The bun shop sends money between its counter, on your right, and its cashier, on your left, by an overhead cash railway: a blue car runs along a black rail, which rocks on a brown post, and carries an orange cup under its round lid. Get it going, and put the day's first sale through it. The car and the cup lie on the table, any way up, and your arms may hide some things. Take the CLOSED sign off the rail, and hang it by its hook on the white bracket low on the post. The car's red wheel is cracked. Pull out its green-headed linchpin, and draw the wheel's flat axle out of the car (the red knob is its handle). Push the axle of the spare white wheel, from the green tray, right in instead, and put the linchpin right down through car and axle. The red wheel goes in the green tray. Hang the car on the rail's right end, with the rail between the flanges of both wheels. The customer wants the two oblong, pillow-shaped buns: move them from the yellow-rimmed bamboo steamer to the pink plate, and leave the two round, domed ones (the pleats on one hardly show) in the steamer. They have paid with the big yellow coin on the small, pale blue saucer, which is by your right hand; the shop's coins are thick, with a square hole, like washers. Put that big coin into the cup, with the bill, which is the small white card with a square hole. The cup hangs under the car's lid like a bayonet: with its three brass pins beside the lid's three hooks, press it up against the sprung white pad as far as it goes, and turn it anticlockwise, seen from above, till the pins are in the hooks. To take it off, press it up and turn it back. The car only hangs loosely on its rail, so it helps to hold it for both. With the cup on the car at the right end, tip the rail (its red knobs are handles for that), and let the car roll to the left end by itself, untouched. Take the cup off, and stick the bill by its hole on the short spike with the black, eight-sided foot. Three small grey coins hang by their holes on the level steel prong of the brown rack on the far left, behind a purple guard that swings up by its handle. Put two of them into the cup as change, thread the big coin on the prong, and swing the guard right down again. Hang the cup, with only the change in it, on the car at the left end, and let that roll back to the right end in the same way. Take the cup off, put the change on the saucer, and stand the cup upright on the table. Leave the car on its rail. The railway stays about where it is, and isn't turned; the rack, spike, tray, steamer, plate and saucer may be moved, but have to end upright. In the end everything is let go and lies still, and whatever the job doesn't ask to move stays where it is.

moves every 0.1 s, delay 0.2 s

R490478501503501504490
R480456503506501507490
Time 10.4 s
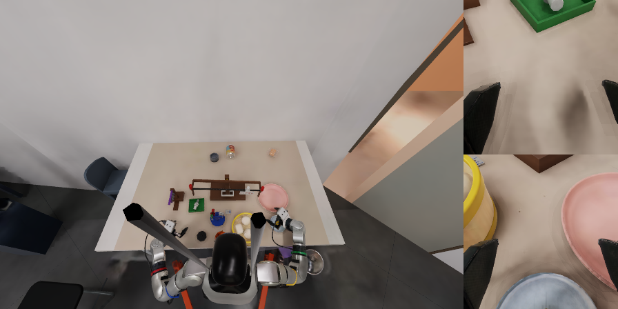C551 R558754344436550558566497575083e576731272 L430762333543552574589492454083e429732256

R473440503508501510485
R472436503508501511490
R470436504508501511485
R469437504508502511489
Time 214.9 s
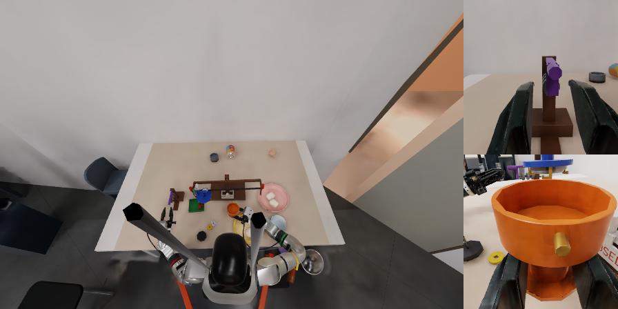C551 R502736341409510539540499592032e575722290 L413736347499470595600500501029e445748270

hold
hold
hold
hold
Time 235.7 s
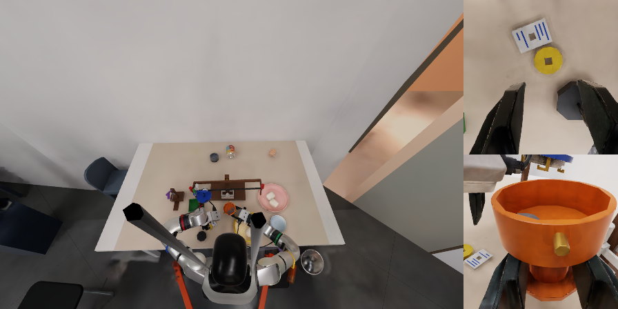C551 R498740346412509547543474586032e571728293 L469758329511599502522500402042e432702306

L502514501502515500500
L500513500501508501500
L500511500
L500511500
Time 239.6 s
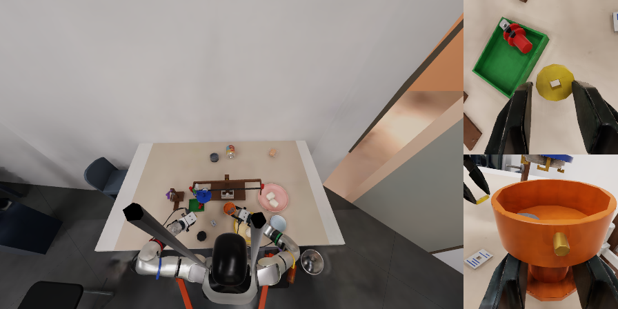C551 R498740346412509547543474586032e571728293 L447753340539566564561534428031e421691277

L475489510514486487490
L475489510514486487490
L473489510514485487490
L472489510514485488490
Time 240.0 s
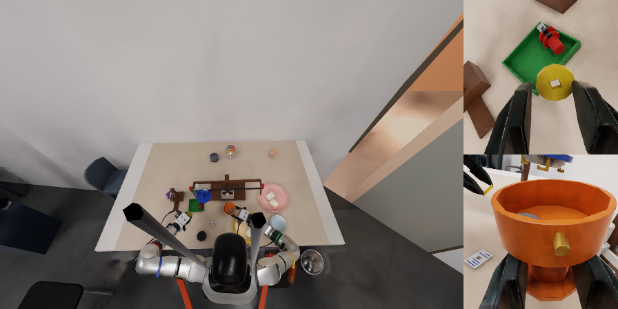C551 R498740346412509547543474586032e571728293 L440750344537548579576533444031e421694278

L471489509514485488490
L470488509514485488490
L470488509514485488490
L470488508514485488490
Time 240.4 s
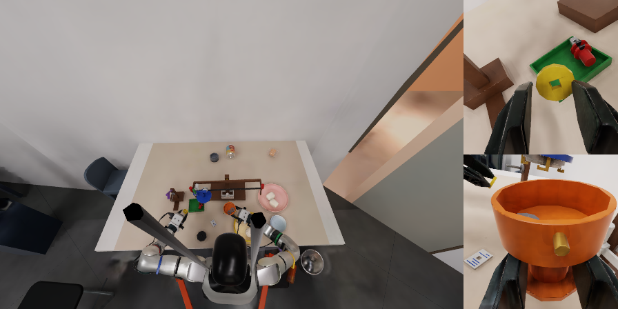C551 R498740346412509547543474586032e571728293 L433748347530530591589526462031e420700279

L470489508514485489490
L470489507514485489490
L478490505510490494490
L479491504509491494490
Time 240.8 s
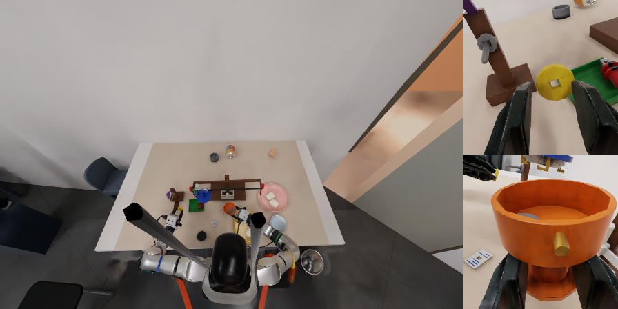C551 R498740346412509547543474586032e571728293 L426745350518511598597516480031e420707280

L480492504508491494490
L480494504508490493490
L484494502505493497490
L486494501505494498490
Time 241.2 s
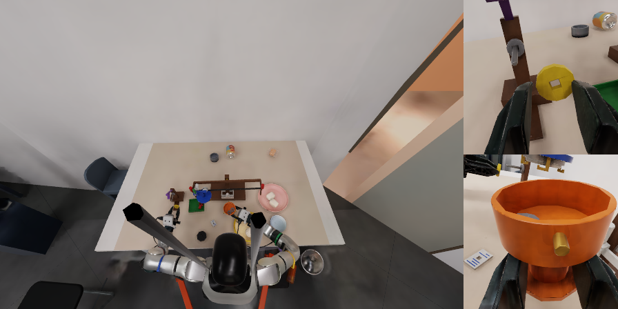C551 R498740346412509547543474586032e571728293 L420743352508500600599508492031e420712281

L487495501505495498490
L487496502505494497490
L486495502505494497490e501509494
L486495501505494496490e501510492
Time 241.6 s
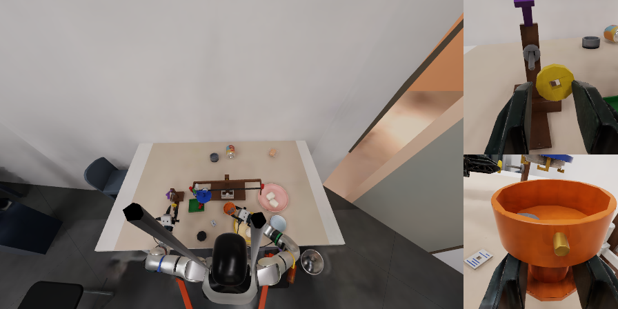C551 R498740346412509547543474586032e571728293 L418742353503494600600504497031e421715281

L488492502505495498490
L493490504504498500490
L496495502
L497499500
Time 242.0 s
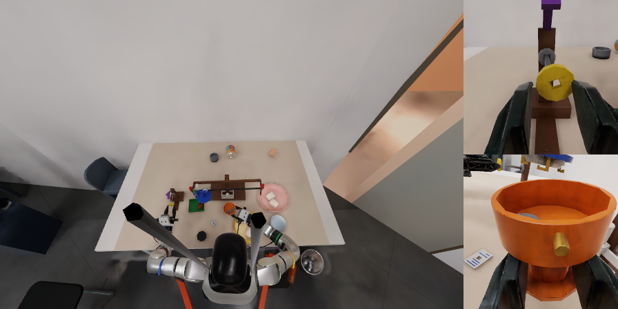C551 R498740346412509547543474586032e571728293 L415741353497490599600499503031e421718279

L497499500
L497499500
L497499500
L497498500
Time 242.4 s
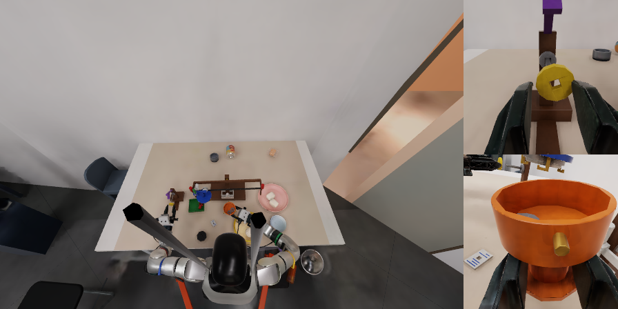C551 R498740346412509547543474586032e571728293 L415741354497490599600499503031e421718279

L498499500
hold
hold
hold
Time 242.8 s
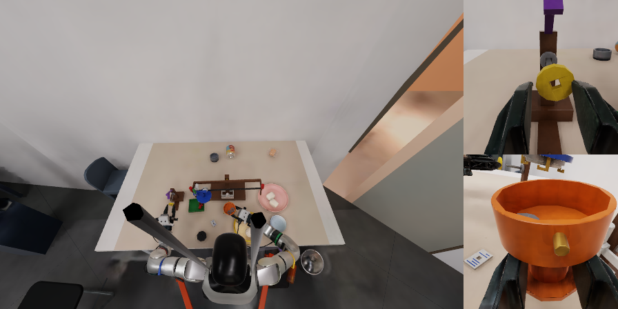C551 R498740346412509547543474586032e571728293 L414741354497490599600500503031e421718279

hold
L500500503
L499501506501499500490
L499502507
L499503506
L499502506
